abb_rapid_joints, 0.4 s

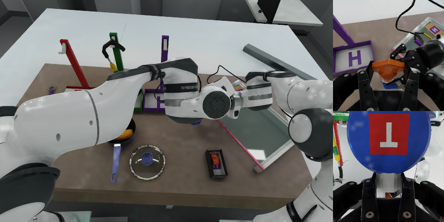R joints -7 25 4 -114 74 79 38, 501 -162 193, -26 96 -1, -96 -26 -1, 39. L joints -61 16 1 -96 50 136 -76, 505 -168 275, 70 -11 -71, -17 -99 -1, 59. Camera 5 0 851, 57 -2 -82, 4 -100 5
T_ROB_R: MoveAbsJ [-7.3,24.7,3.7,-114.3,74.5,79.0,38.0], vmax, fine, tool0;
T_ROB_R: g_MoveTo 39.3;
T_ROB_L: MoveAbsJ [-60.9,16.5,1.4,-95.8,49.8,135.9,-76.5], vmax, fine, tool0;
T_ROB_L: g_MoveTo 58.8;

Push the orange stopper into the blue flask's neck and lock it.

T_ROB_R: MoveAbsJ [-7.1,24.5,3.9,-115.2,74.4,78.7,37.9], vmax, fine, tool0;
T_ROB_R: g_MoveTo 0.3;
T_ROB_L: MoveAbsJ [-56.0,11.4,0.3,-105.3,47.9,151.3,-64.4], vmax, fine, tool0;
T_ROB_L: g_MoveTo 18.3;
